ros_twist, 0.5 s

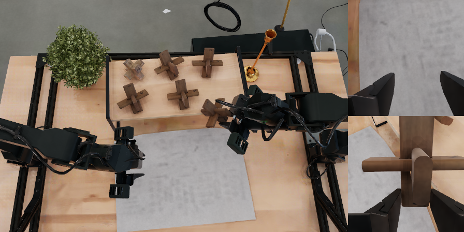R 60 -127 187, 26 62 -74, 90 -43 -4, 28. L -51 107 134, 4 -60 -80, -100 5 -8, 45. Camera -201 26 926, 35 -2 -94, -2 -100 1

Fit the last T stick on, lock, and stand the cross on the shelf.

right_twist: {linear: {x: 0.019, y: 0.002, z: 0.001}, angular: {x: 0.11, y: -0.09, z: -0.37}}
right_gripper: {position: 0.000}
left_twist: {linear: {x: 0.005, y: 0.049, z: 0.004}, angular: {x: 0.20, y: -0.01, z: 0.02}}
left_gripper: {position: 0.046}
